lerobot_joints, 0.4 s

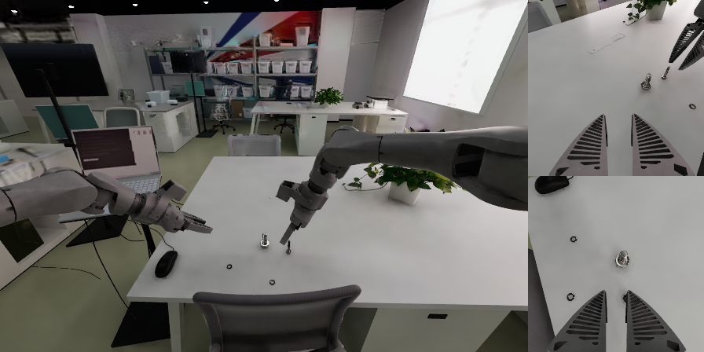R joints 41 -32 -100 -80 65 -56 29, 611 -47 98, 16 31 -94, 90 -44 0, 33. L joints -18 78 80 -101 -63 30 -30, 622 235 139, 47 -53 -70, -75 -66 0, 43. Base. Camera 43 25 630, 89 0 -45, 0 -100 0
{"right_j1.pos": 41.4, "right_j2.pos": -31.8, "right_j3.pos": -100.4, "right_j4.pos": -79.8, "right_j5.pos": 64.9, "right_j6.pos": -56.5, "right_j7.pos": 29.4, "right_grip.pos": 28, "left_j1.pos": -18.4, "left_j2.pos": 78.0, "left_j3.pos": 79.6, "left_j4.pos": -100.5, "left_j5.pos": -62.5, "left_j6.pos": 30.1, "left_j7.pos": -30.0, "left_grip.pos": 35, "forward.pos": 0.0, "left.pos": 0.0, "turn_left.pos": 0.0}

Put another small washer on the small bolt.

{"right_j1.pos": 39.8, "right_j2.pos": -32.8, "right_j3.pos": -101.0, "right_j4.pos": -91.4, "right_j5.pos": 62.1, "right_j6.pos": -56.9, "right_j7.pos": 27.5, "right_grip.pos": 29, "left_j1.pos": -18.4, "left_j2.pos": 78.0, "left_j3.pos": 79.6, "left_j4.pos": -100.5, "left_j5.pos": -62.5, "left_j6.pos": 30.1, "left_j7.pos": -30.0, "left_grip.pos": 36, "forward.pos": -0.1, "left.pos": 0.0, "turn_left.pos": 0.0}
